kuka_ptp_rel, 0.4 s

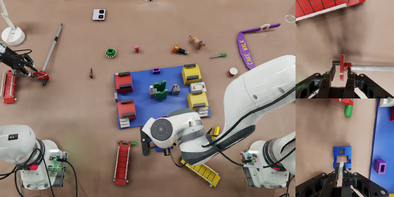R joints 34 18 48 -137 -29 140 7, 53 -61 63, 3 -11 -99, 99 15 2, 10. L joints 8 15 15 -133 -31 124 -40, 413 627 69, -16 -47 -87, 99 -10 -12, 32. Camera -94 15 1027, 35 1 -94, 1 -100 -1

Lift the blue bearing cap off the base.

R: PTP_REL {A1 -0.07, A2 -0.02, A3 0.10, A4 0.03, A5 0.16, A6 -0.10, A7 -0.09}
R: GRIP(0.3)
L: PTP_REL {A1 0.06, A2 0.21, A3 0.15, A4 0.17, A5 -0.27, A6 -0.42, A7 0.42}
L: GRIP(32.1)
